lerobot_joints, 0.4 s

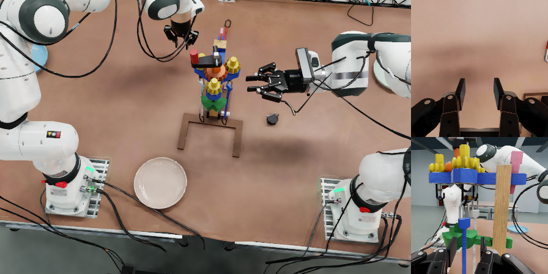R joints 6 -13 25 -158 110 98 -147, 262 -89 330, -15 99 -1, 99 15 -1, 36. L joints 6 40 -44 -99 34 125 -45, 561 174 125, 1 2 -100, -15 -99 -3, 42. Camera -283 21 1153, 39 2 -92, 8 -100 1
{"right_j1.pos": 6.4, "right_j2.pos": -12.7, "right_j3.pos": 24.6, "right_j4.pos": -157.8, "right_j5.pos": 110.3, "right_j6.pos": 98.2, "right_j7.pos": -146.5, "right_grip.pos": 41, "left_j1.pos": 6.1, "left_j2.pos": 39.7, "left_j3.pos": -44.3, "left_j4.pos": -99.3, "left_j5.pos": 34.0, "left_j6.pos": 125.0, "left_j7.pos": -44.6, "left_grip.pos": 48}

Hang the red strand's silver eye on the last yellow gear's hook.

{"right_j1.pos": 6.4, "right_j2.pos": -12.7, "right_j3.pos": 24.6, "right_j4.pos": -157.8, "right_j5.pos": 110.3, "right_j6.pos": 98.2, "right_j7.pos": -146.5, "right_grip.pos": 40, "left_j1.pos": -12.0, "left_j2.pos": 56.8, "left_j3.pos": -39.4, "left_j4.pos": -73.3, "left_j5.pos": 36.3, "left_j6.pos": 117.8, "left_j7.pos": -49.1, "left_grip.pos": 47}
